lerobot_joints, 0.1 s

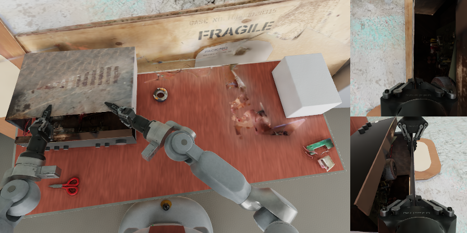R joints -49 72 -24 102 -57 2 -14, 464 203 204, 53 84 -10, 16 1 99, 4. L joints 127 -32 -50 -122 31 17 -15, 455 390 204, 98 -5 -17, -17 -2 -99, 5. Camera 153 3 936, 34 -4 -94, -1 -100 4
{"right_j1.pos": -48.6, "right_j2.pos": 71.7, "right_j3.pos": -23.7, "right_j4.pos": 102.3, "right_j5.pos": -57.5, "right_j6.pos": 2.0, "right_j7.pos": -14.4, "right_grip.pos": 4, "left_j1.pos": 126.6, "left_j2.pos": -32.5, "left_j3.pos": -50.0, "left_j4.pos": -121.7, "left_j5.pos": 30.5, "left_j6.pos": 17.3, "left_j7.pos": -15.5, "left_grip.pos": 5}

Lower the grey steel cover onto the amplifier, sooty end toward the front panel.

{"right_j1.pos": -47.8, "right_j2.pos": 71.2, "right_j3.pos": -24.7, "right_j4.pos": 102.0, "right_j5.pos": -56.7, "right_j6.pos": 1.3, "right_j7.pos": -14.3, "right_grip.pos": 0, "left_j1.pos": 126.8, "left_j2.pos": -32.2, "left_j3.pos": -49.9, "left_j4.pos": -121.4, "left_j5.pos": 30.3, "left_j6.pos": 16.9, "left_j7.pos": -15.0, "left_grip.pos": 0}
